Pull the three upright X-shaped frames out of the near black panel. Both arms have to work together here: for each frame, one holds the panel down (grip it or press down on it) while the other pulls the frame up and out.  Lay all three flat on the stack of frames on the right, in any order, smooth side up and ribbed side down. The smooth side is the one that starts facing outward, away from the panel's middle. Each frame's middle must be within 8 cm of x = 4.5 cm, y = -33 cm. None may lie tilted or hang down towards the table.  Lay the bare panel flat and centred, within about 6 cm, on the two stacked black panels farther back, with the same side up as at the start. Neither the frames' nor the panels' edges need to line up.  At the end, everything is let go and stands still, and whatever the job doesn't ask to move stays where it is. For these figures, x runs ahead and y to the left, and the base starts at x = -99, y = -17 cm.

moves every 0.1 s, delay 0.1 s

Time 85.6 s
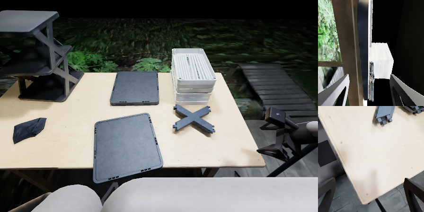C546 R587614323455582535544487589090e617509246 L467640294502500600499400500054e417572225

L500504511
L500506521
L500503524
L500500521
L500500518e501503509
L500500517e500503510
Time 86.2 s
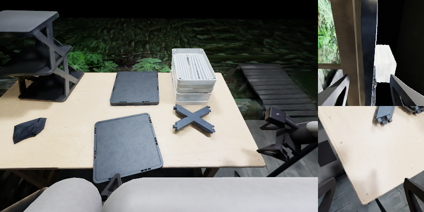C546 R587614323455582535544487589090e617509246 L467642303501501600499400501054e419574225

L500500511501501500460
L500501504500501500460
L500501500500500500460
L499501499500500501480
L499500500500500501490
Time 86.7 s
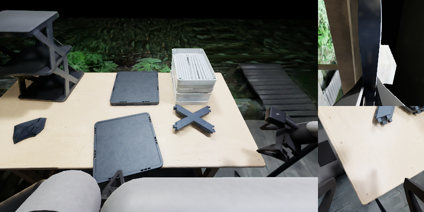C546 R587614323455582535544487589090e617509246 L467642307502500600498400500011e418575228

L499501500500500500490
L500500500500500500490
L500491500
L500481501
L500463505
L500450510
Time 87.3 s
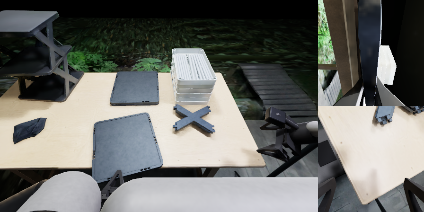C546 R587614323455582535544487589090e617509246 L467638306501503600498400503011e417573229

L501464509
L502487500
R502500500 L501499496
R502502500 L500497500e499497505
R502502501 L500495502e499497506
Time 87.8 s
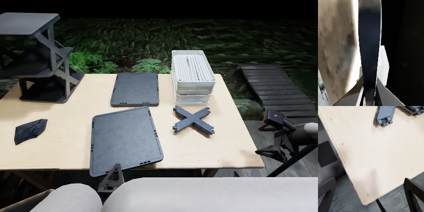C546 R588615322454582535544487589090e619510246 L468631307502502600498400503011e415568229

L500496502e499497506
L499495503
L499495503
hold
L501499499
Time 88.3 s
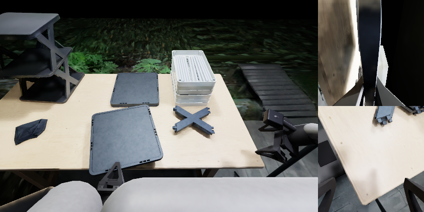C546 R588616322455582535544487589090e619510247 L468630308502501600499400501011e415568229

L501498500
L500497501
L500497501
L500499500
L501501498e500498505
